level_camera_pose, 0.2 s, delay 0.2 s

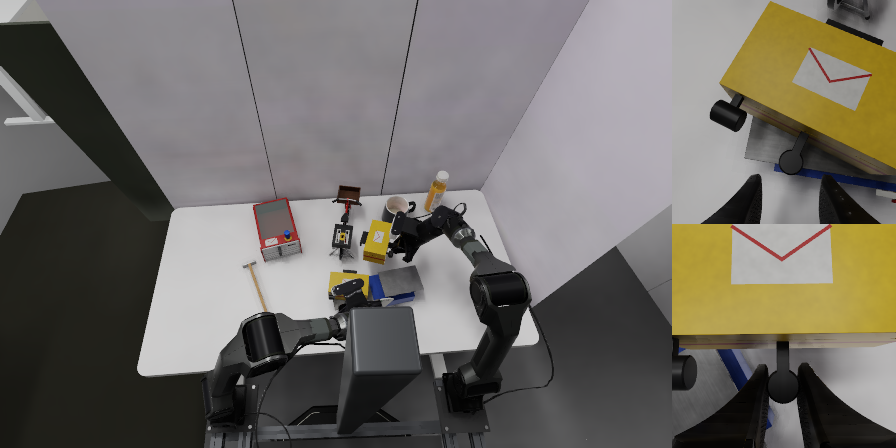R 185 932 528, -47 87 12, 28 3 96, 16. L 40 966 351, -18 85 49, 94 0 34, 31. Camera 1072, 0 84 55, 100 0 0
R546733382453587512528503596016 L510742338482585549594500534031

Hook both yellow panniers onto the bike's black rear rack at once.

R542728388448585507513500599000 L510742338482585549594500534032
